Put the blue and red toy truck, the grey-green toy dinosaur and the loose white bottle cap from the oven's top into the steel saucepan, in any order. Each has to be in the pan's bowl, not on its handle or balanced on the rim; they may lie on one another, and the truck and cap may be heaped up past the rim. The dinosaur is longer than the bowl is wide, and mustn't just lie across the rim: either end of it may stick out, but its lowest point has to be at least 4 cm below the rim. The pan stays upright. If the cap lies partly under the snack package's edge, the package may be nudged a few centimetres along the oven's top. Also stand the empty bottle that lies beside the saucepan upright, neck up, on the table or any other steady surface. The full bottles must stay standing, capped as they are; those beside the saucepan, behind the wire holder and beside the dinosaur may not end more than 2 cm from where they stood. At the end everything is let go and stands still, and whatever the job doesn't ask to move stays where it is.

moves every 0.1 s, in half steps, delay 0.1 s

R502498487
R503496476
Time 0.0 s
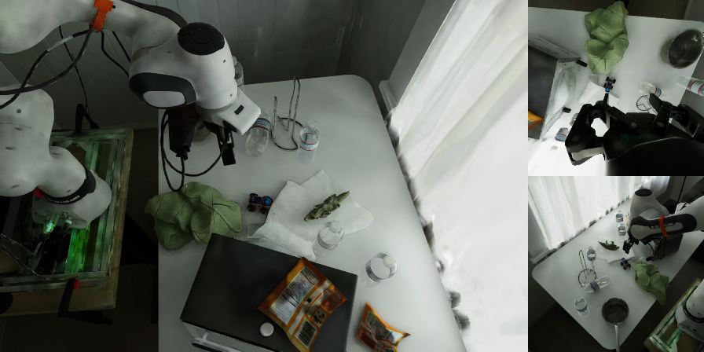C563 R478679360504600504483496599088e364569348

R509492447497498500500
R514488422
R515486420497496500500
R518482412497494500500
R520482408494492500500
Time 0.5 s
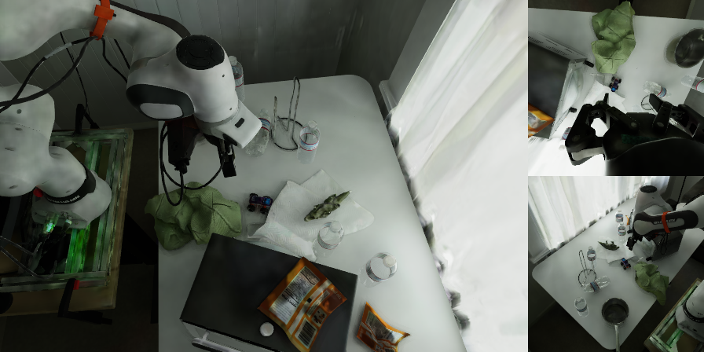C563 R479678351505600504484497599088e364569347

R520482402493492501500
R518486420494492502500
R519486419494492502495
R521488412493490501495
R523486402490490501500
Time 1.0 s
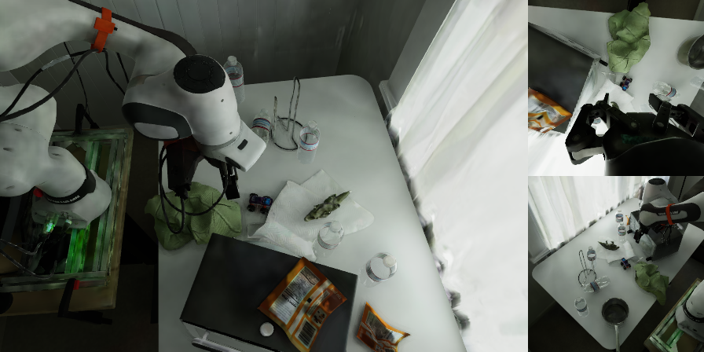C563 R481676336506600502482499598085e365569346

R520490416491490502500
R521490415491490502492
R523490411489488502492
R523490399487486501493
R521490415490488501500
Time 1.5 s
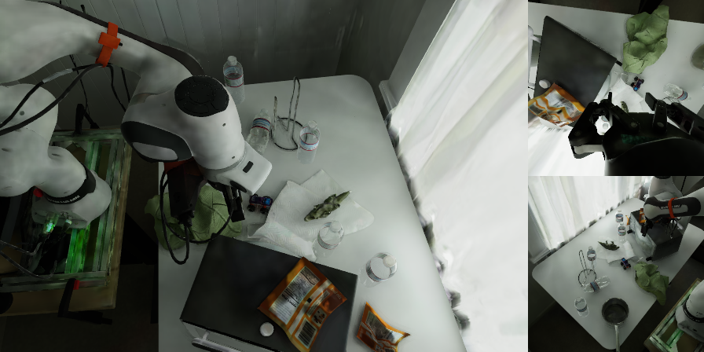C563 R484674321507600498477504597074e369569345

R523492414489488499491
R526492408487486498491
R531490399485484498492
R528492414487486498500
R530494410487488498492
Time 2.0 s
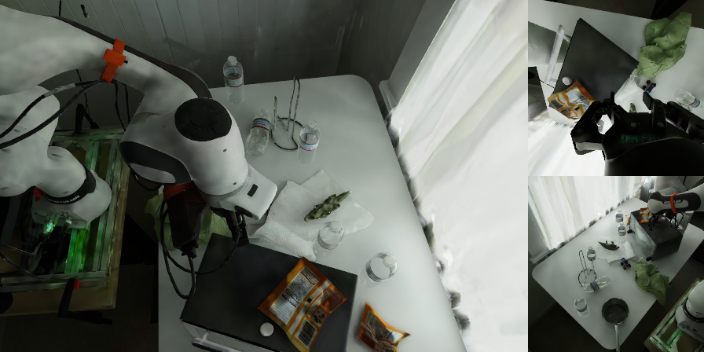C563 R486673306507599492471509595065e372569344

R531496408487486498492
R532496406486486496494
R528498414487488498500
R526502427487490498495
R524506436490490498495
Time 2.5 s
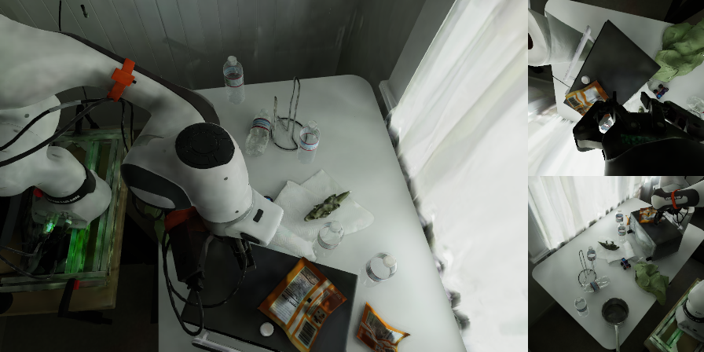C563 R489673292509599487466515593057e377570342

R522508446490490498495
R519508452493492498500
R518506457493492498500
R518502460493494498500
R518504466493494498500
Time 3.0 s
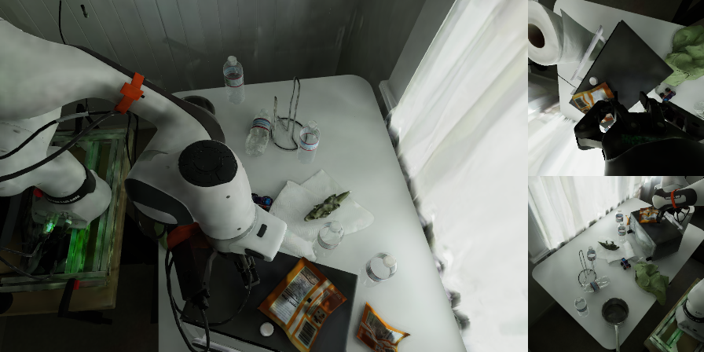C563 R490675286510598485463518591052e381570341

R516508470493494498500
R515512471493494498500
R512508474496496498500
R510504478496496498500
R510500481496496498500
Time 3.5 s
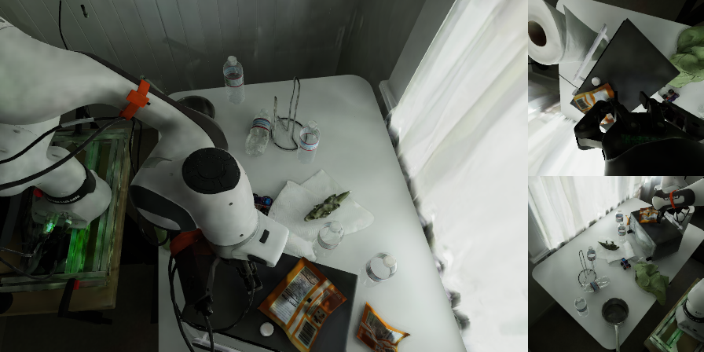C563 R491677283510598484462519591052e383571341

R511496482496496498500
R511496482496496498500
R511496482496496498500
R511496482496496498500
R511496482496496498500
R510496484
R506498489
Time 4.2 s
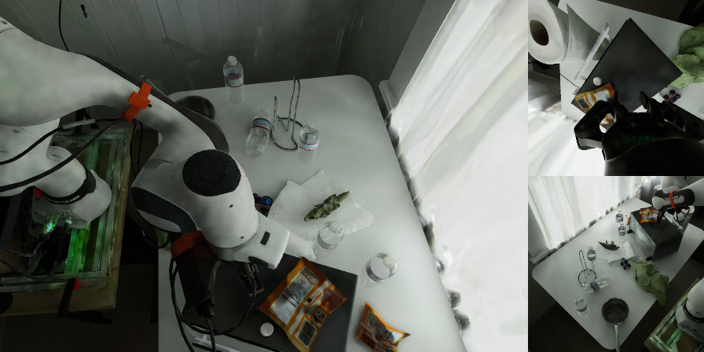C563 R492677282511598483462520590052e384571341

R503498495
hold
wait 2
R502498493500496500500
R504498489501492502500
R509496471507484505500
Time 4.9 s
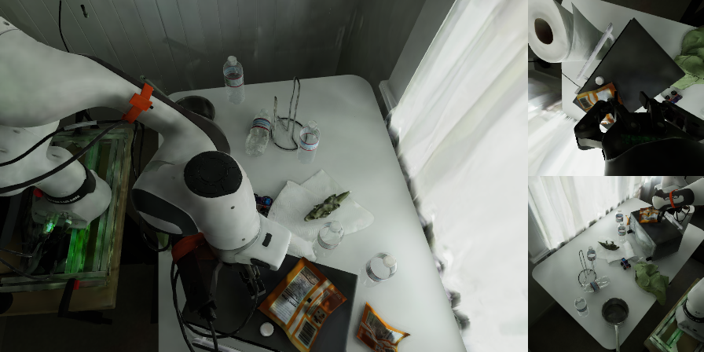C563 R492677281511598482460521589052e385571340

R513496457509476508500
R521496439513470512500
R527496428516466515500
R528498438515472514500
R532504443515472514500
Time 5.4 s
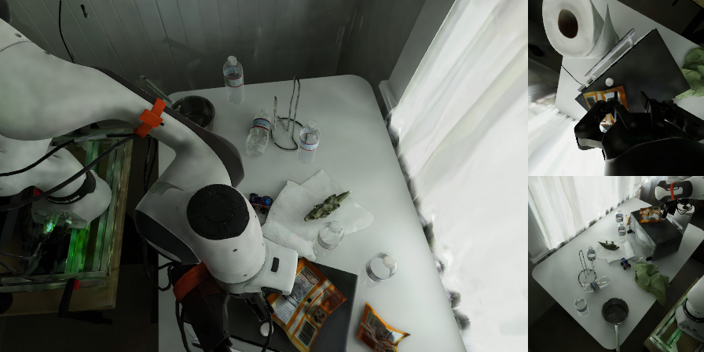C563 R494675270509599487444515582052e391573338

R531510454516474512500
R529510461515476511500
R526508469514480509500
R521510482512482508500
R519512491514486507500
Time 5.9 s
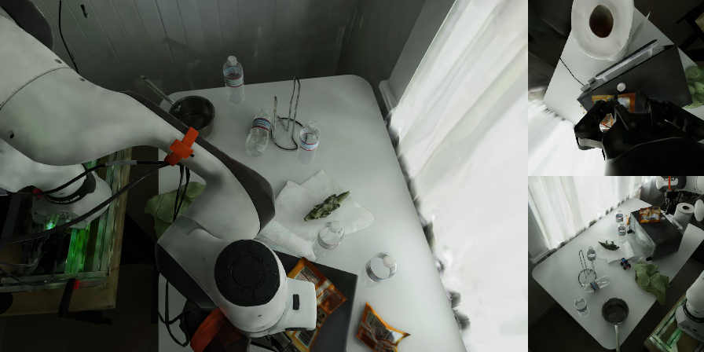C563 R497677259503600493431507572052e403578333

R516512500512488505500
R513512502511490504500
R511508506510492502500
R509508511510496502500
R508510515511498501500
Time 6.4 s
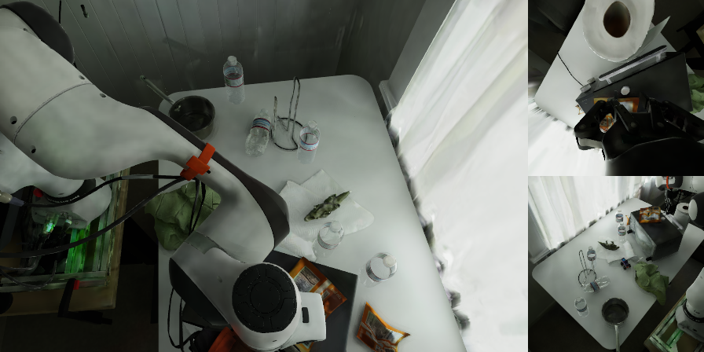C563 R499680256500600495426503567052e408581331

R507510517511498501500
R507506517510498499500
R506500519508500501500
R506496519509500498500
R506494519509500498500
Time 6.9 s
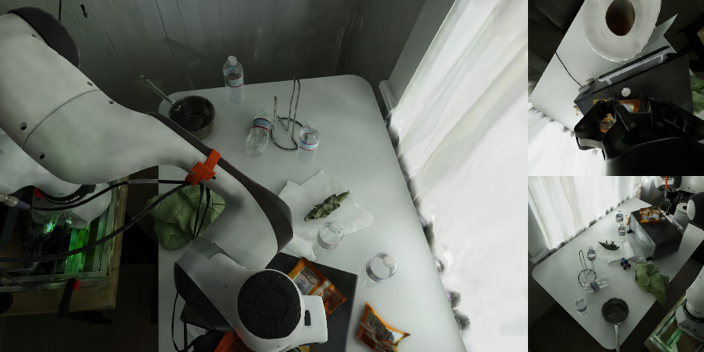C563 R499682256499600496425502566052e410583330

R506494519509502498500
R506494519509502498500
R506494519509502498500
R506494519509502498500
R506494519509502498500
R506494519507502499500
R503494516507500499500
R502496511
R499498508
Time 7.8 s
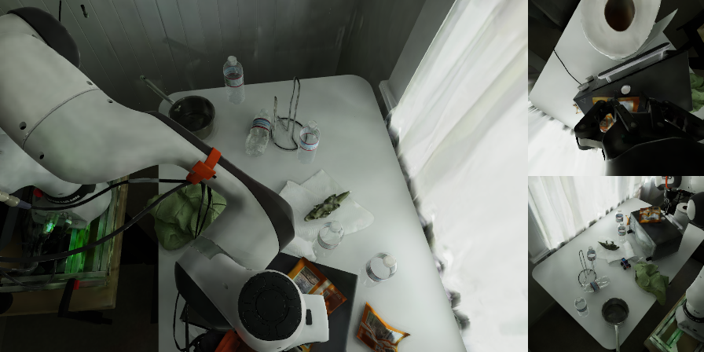C563 R500682257500600498425501566052e410583330

R498498507
R498498507
R499498508
R499498508
R500498506
R500498503
hold
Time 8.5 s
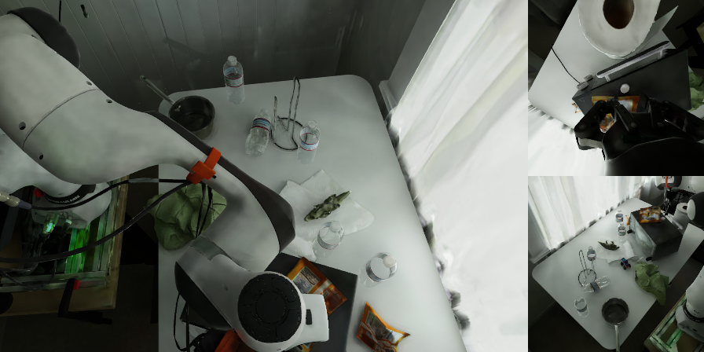C563 R500682258500600500425500566052e410583330

hold
R500508500
R500520500
R502540499
R502558499
R502562496
R503560495
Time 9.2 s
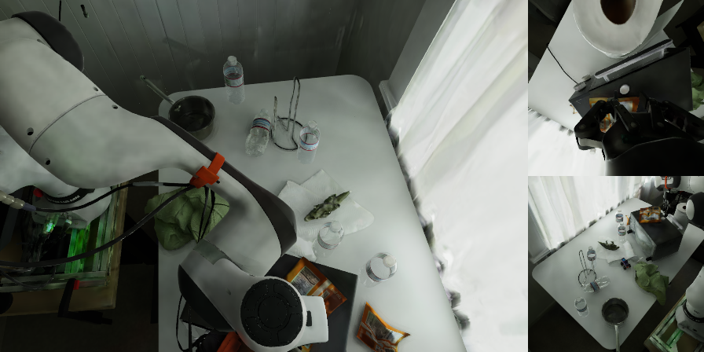C563 R500686258499600501425498566052e411584330

R502548496
R502536496
R500528497
R500524497
R500520497
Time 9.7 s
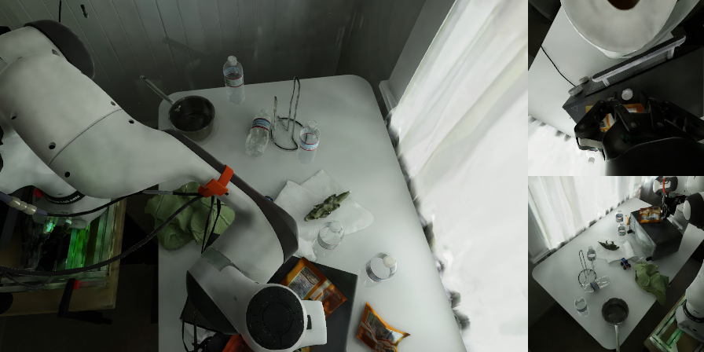C563 R500693258498600501425498566052e414586329

R502518499
R502514499496500495460
R500512500496500495460
R499510498497500497460
R499508498497500497461
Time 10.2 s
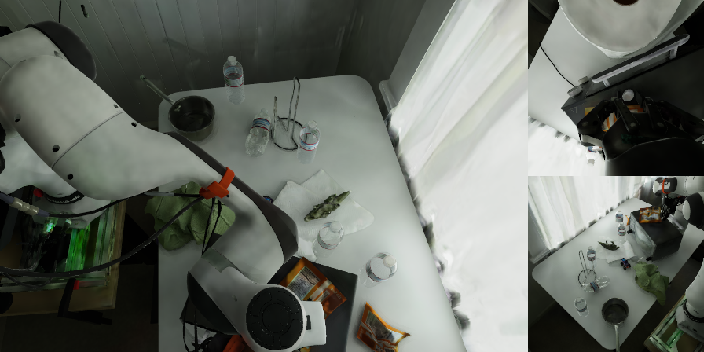C563 R500694258499600501425498566035e414586328

R499508498497500497470
R499508498497500497475
R500508500497500497475
R500508500497500497475
R498508501
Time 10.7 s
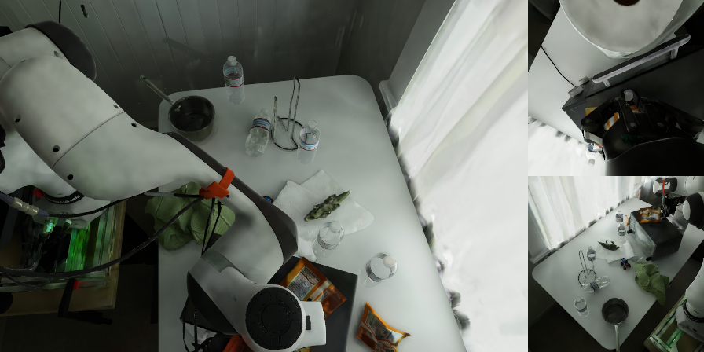C563 R500695257499600501425499566025e414586328

R497508503
R497508503
R497508503
R494498500
R493488498
R490454498
R489420496
R487408498
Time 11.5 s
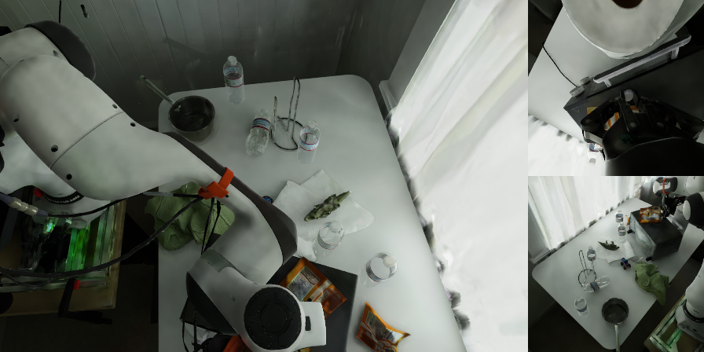C563 R501693257500600500425500566025e413586328

R486408499
R485434498
R486460496497500505490
R485480495497500508490
R485490495497500508490
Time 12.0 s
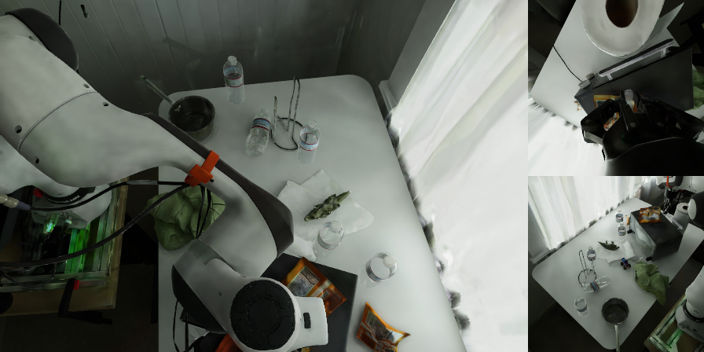C563 R501682257503600501425502566025e409582330

R488490495497500508490
R488490495498500507490
R488490495498500507490
R488490495498500507490
R488490495498500507490
R488490495498500507490
R490488495497502505490
R496490495
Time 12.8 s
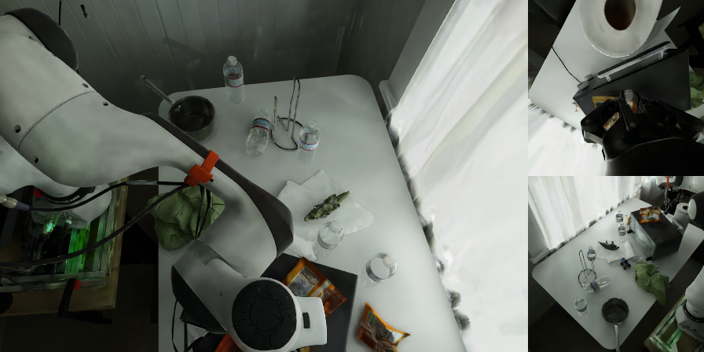C563 R500682257501600501424501565025e409582330

R499492498
R498496501
R498496501
R498496501
R498496501
R498496501
R500496503
R500496503
R500496503
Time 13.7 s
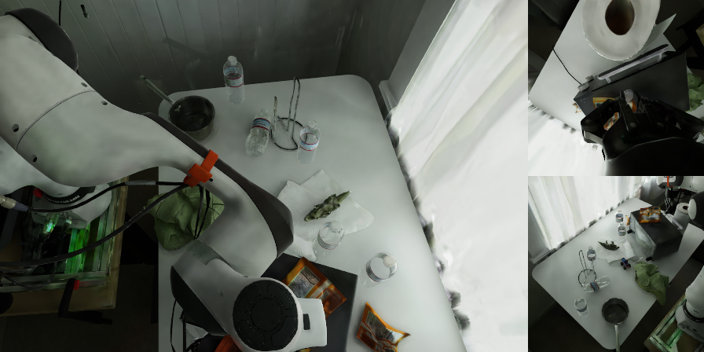C563 R499681256500600500425500566025e409582330

R500498503
hold
R496498514
R493496525
R482496553
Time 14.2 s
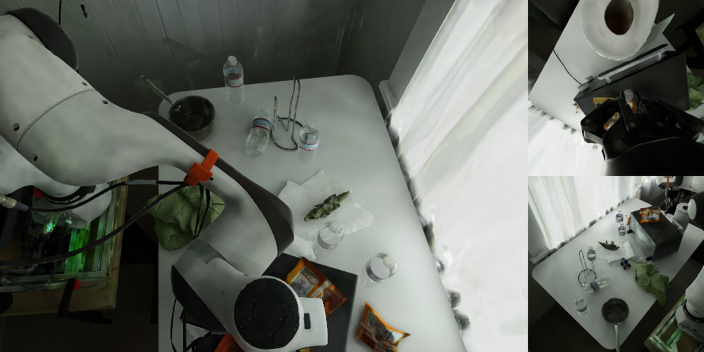C563 R499681257500600500425500566025e409582330

R471496576
R467498577
R462498587
R459498589
R458500595
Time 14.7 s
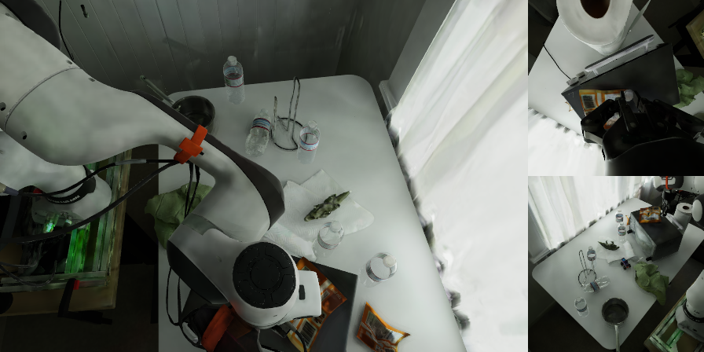C563 R496679268498600500425498566025e403578334

R467502580
R466502583499500493490
R466502586499500493490
R463502594498500494490
R470502577498500494490
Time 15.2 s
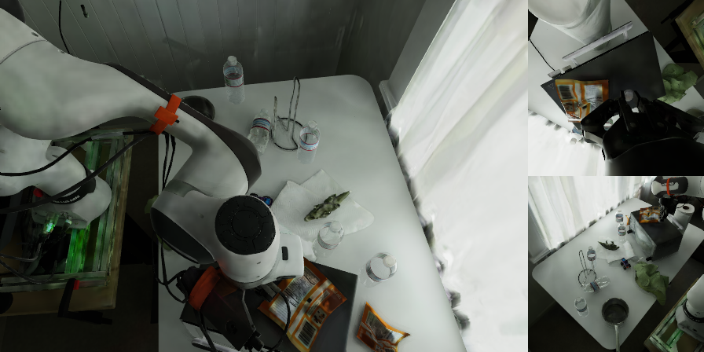C563 R490679282497600501425497566025e393574338

R469506580498502494490
R468510582498506491490
R464514590496508493490
R471514573496506493490
R471516576496510493490
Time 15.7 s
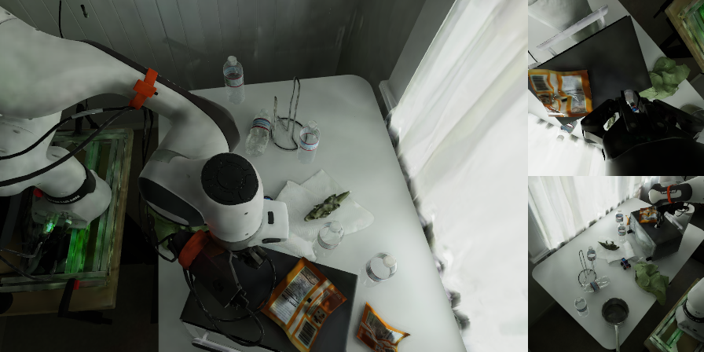C563 R485679297497600500427498568025e384571341

R471522579498514491490
R467528587496516493490
R473524572496514493490
R471526573495514491490
R471526576495518491490
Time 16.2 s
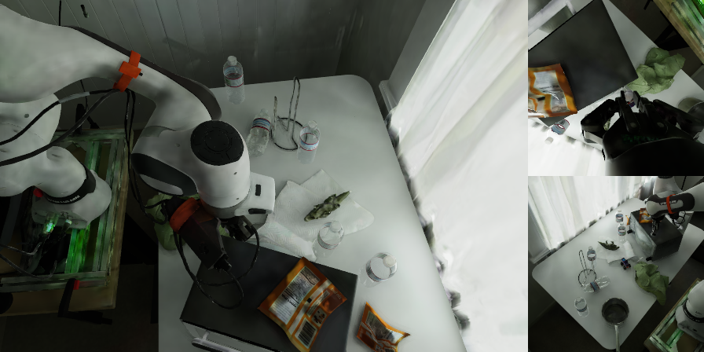C563 R480682310497600499433499574025e376569344

R466530586495520491490
R471524570495516491490
R471526570495516491490
R470526575495518491490
R468530584496520493490
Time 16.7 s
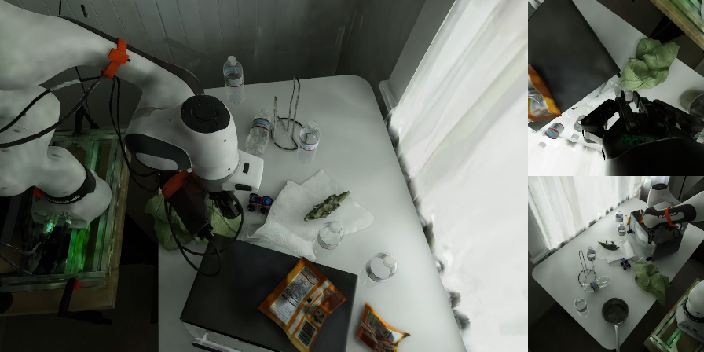C563 R475687324498600497441502581025e370569346

R473526569496514493490
R473526569496516493490
R471528570496518490490
R469532580495520491490
R473526566496516493490
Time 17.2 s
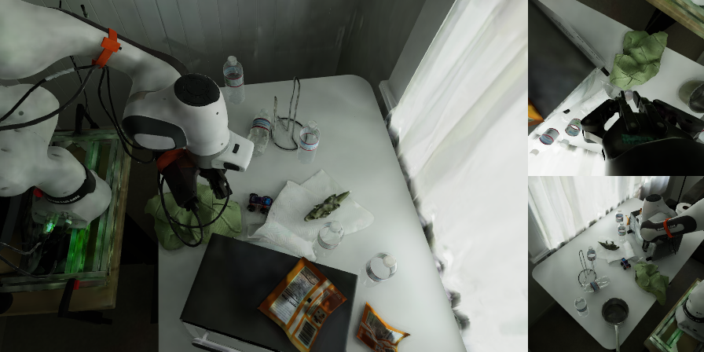C563 R470691338499600495451504587025e366569348

R471526570496516493490
R473528572498518491490
R468532582498520491490
R474526568499516493490
R471528570499518493490
